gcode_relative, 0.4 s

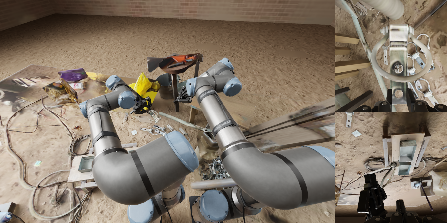R 458 -35 556, -8 78 -63, -100 -7 4, 0. L 520 132 429, 16 -46 -87, -45 75 -48, 24. Camera -114 27 1090, 68 -2 -73, -5 -100 -3

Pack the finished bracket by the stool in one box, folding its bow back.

T2 G91 G1 X-50.1 Y101.7 Z-78.7 A4.4 B9.3 C20.5 S0.5
